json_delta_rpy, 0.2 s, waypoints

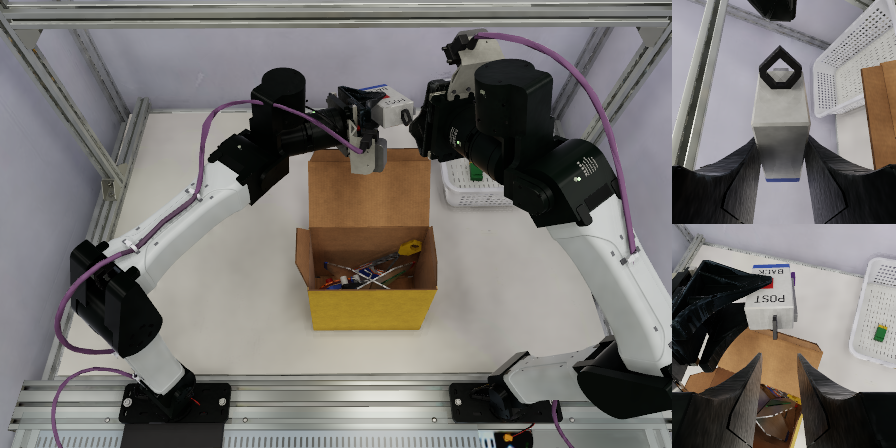R 306 -122 443, 86 37 -37, 34 -93 -12, 30. L 382 -66 400, 36 -93 -10, -40 -5 -91, 34. Camera -167 1 954, 51 1 -86, 0 -100 -1

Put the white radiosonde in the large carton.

{"right": {"position": {"x": 18.6, "y": 13.1, "z": -13.0}, "rotation": {"roll": 0.0, "pitch": 0.1, "yaw": 1.3}, "grip": 0.36}, "left": {"position": {"x": 0.1, "y": 0.1, "z": 0.0}, "grip": 0.00}}
